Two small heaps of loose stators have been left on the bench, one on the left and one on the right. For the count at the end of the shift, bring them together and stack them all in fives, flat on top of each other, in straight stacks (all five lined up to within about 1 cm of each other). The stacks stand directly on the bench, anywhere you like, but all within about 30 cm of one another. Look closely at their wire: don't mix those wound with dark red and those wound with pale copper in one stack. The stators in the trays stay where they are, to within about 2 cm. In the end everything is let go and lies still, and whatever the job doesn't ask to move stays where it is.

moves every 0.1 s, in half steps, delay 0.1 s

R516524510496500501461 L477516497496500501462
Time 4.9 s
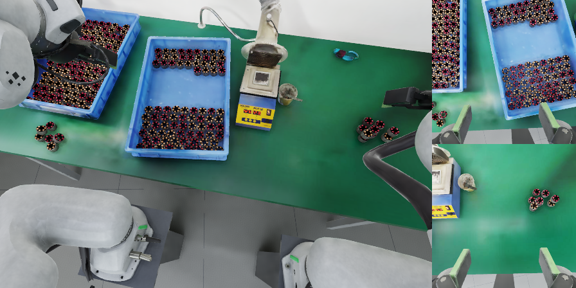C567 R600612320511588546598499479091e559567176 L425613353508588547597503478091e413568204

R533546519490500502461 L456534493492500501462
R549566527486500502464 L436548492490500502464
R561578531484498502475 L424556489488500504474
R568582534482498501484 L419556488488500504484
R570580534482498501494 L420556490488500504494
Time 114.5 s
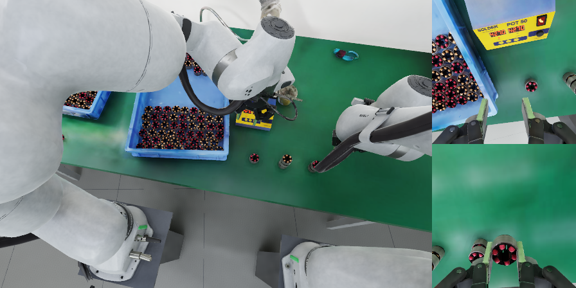C567 R599688322499600499596501472034e577542241 L518667344494600500592505462050e439545281

R434474451499490496490 L412490520488520504500
R443476456499490496490 L412494518488518504500
R452478461499492496490 L414494517488518502500
R461480468499494494490 L413498515488518502500
R469482472499494494490 L411498514490520502500
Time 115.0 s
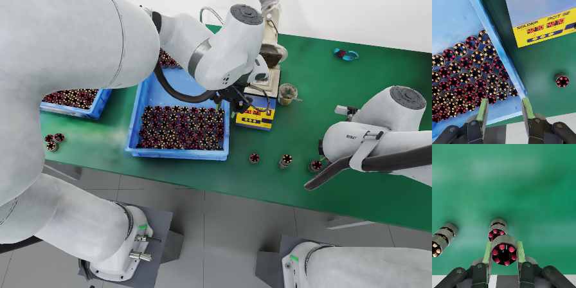C567 R588687315498600499598501479034e576542231 L501667351491600499588507454050e435544277

R476482475499496494490 L413500513490520502500
R487482482 L413500511490520502500
R496482488 L413502513490520502500
R501482494 L413504513492520501500
R505484495499500494490 L411504514492520501500
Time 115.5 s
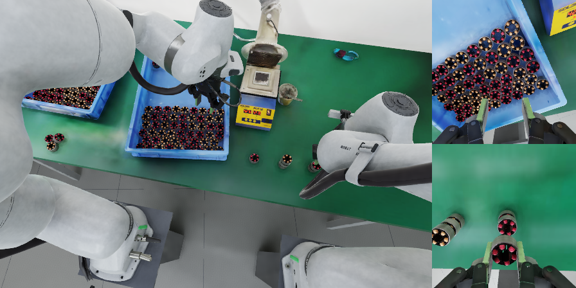C567 R584687313498600500598502481034e575542227 L484668356489599497584507446050e431543275

R505484495499502494490 L409504514492520503500
R505486495499502494490 L411504516494522503500
R506484497499502494490 L409506516494522503500
R506484497499500494490 L409506514496522503500
R506484497499500494490 L409506514496522503500
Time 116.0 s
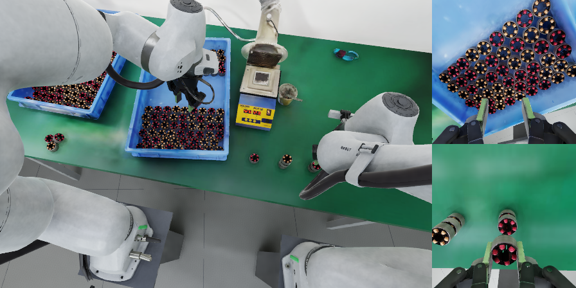C567 R584687312498600500598502481034e575542226 L467670359486599495579508439050e428542273

R506484497499500494490 L409506512496522503500
R506484497499500494490 L409506512496522501500
R506486497499500494490 L410506510496522501500
R506486497 L408506508496522501500
R504490499 L406506506496522503500
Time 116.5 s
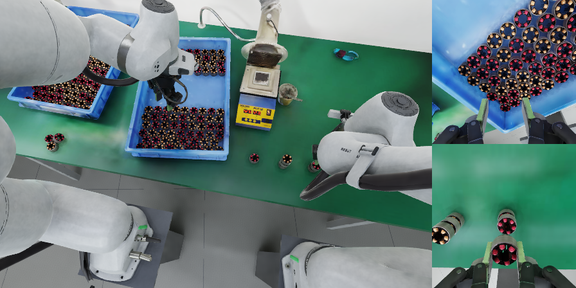C567 R584686312500600500598500482034e575542225 L449672361484599494573508432050e426542272

R504494497 L408506506496522503500
R506496497 L408506504496522503500
R506496497 L405506502496522503500
R506496497 L407506502496522503500
R506496497 L407506498496522503500
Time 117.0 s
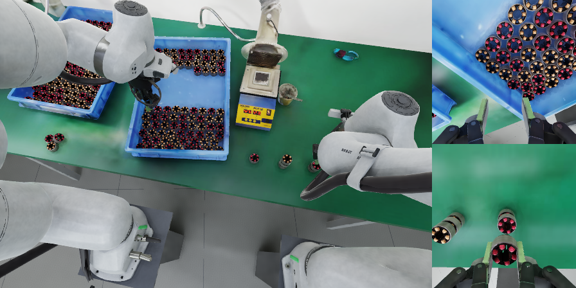C567 R584685312500600500598500482034e575542224 L433673362481598494567509426050e423542270

R506496497 L404506496496522503500
R506496497 L406506496496520503500
R504496499 L406506494496520501500
R504498499 L404506492496522501500
R504498499 L406506492496522503500
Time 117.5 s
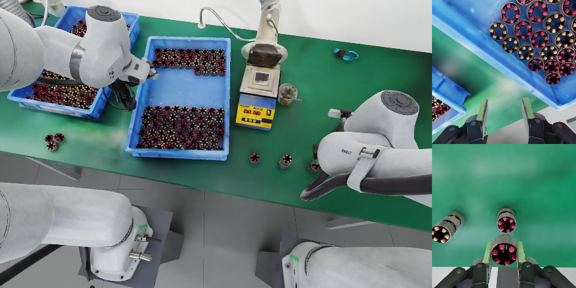C567 R584685312500600500598500482034e575542224 L413675361479598495559509420050e421542269

R506500499 L405506488496522503500
R506500499 L405506486496522503500
R506500499 L407506486496520503500
R506500499 L405506484494520503500
R506500499 L403506485494520503500
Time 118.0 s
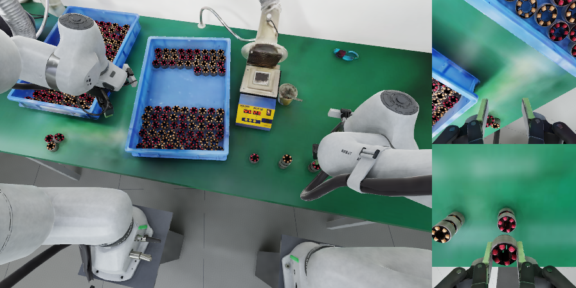C567 R584685312500600500598499482034e575542223 L396677359476597496551509414050e418542268

R506500501 L405506484494520503500
L402506483494522503500
L402508481494522503500
L404510480494522503500
L404512478494520503500
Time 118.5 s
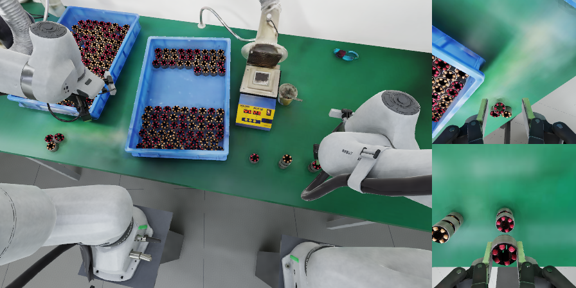C567 R584685312501600499598499481034e575542223 L378678355474596497543509410050e416542268

L401514477494520503500
L401516477495520505500
L403528474493520505500
L405538476493520505500
L412544477492520503500
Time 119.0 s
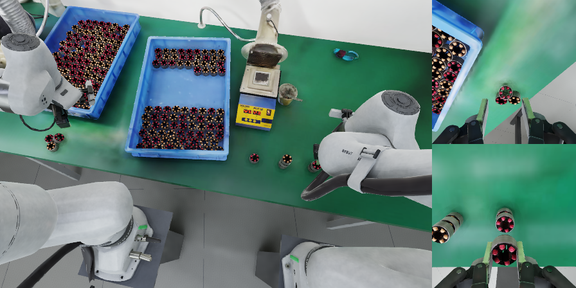C567 R585685312501600499598499481034e575542223 L362680350471596499534509406050e413542268

L431538484492516503500
L439536487492514503500
L446532492492514503500
Re510500500 L446530494492514503500
Re510500500 L446528494492512503500
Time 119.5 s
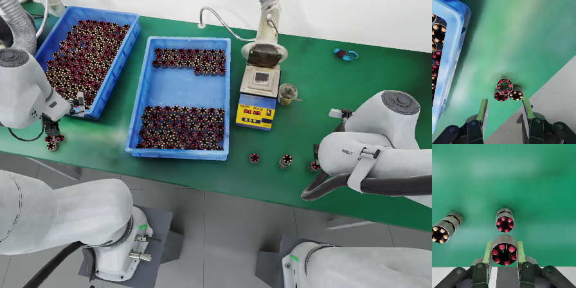C567 R585685312501600500598499482034e575542223 L354685346471596500528509405050e411543273

L449524498492510503500
R494500501 L453522499492510503500
R492500501 L456518501492510503500
R492500501 L456518501493510505500
R492500501 L456518501495510505500
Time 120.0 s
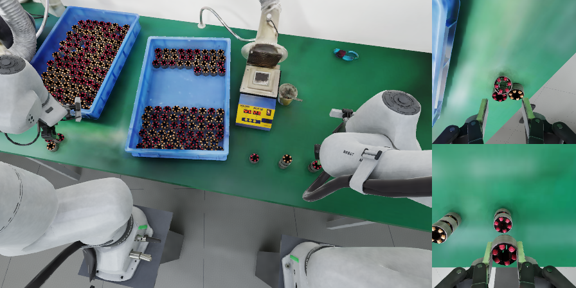C567 R585685312501600500598499482034e576542223 L351688345470596500526508404050e409543277

R494500501 L458516500494508503500
R494500501 L462514500494506503500
L466510503494506503500
L470508505494506503500
L472506504494506503500
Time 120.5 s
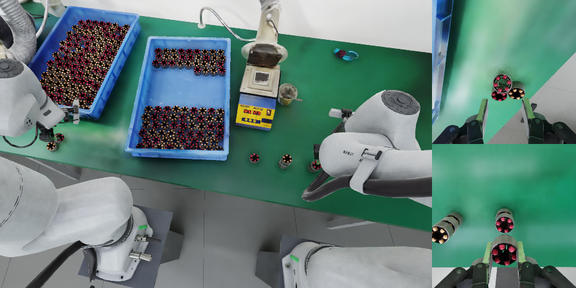C567 R585685312501600500598499482034e576542223 L349690344470595500525508403050e408544279

L472506504494506503500
L472506504494506503500
L472506504494506503500
L472506504494506503500
L472506504494506503500
L476506504494506503500
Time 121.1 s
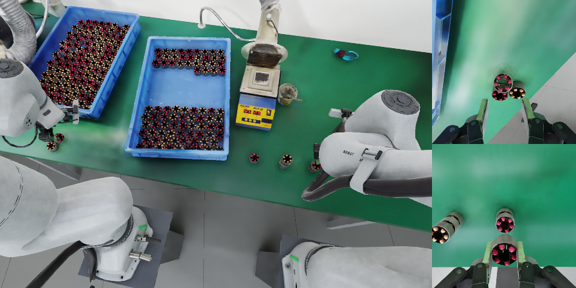C567 R584685312501600499598499481034e576542223 L347690345470595500524507403050e408544279

L484506502496504503500
L492504501
hold
hold
hold
